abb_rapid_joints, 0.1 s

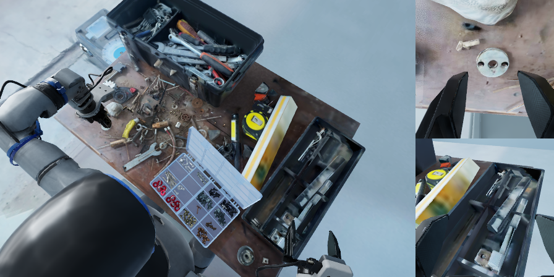R joints 5 -20 -56 -35 15 53 71, 228 -277 142, 89 36 -27, 36 -93 -4, 82. L joints -55 106 -72 10 -93 72 -14, 138 366 30, -5 -1 -100, 15 -99 0, 44. Camera 116 -68 680, 26 19 -95, 60 -80 0
T_ROB_R: MoveAbsJ [4.6,-20.4,-56.4,-34.6,14.8,52.8,71.3], vmax, fine, tool0;
T_ROB_R: g_MoveTo 81.8;
T_ROB_L: MoveAbsJ [-55.0,106.1,-72.0,10.1,-92.5,71.6,-14.2], vmax, fine, tool0;
T_ROB_L: g_MoveTo 43.9;

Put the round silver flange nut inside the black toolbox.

T_ROB_L: MoveAbsJ [-54.6,105.9,-72.0,10.3,-92.9,71.2,-13.8], vmax, fine, tool0;
T_ROB_L: g_MoveTo 44.5;
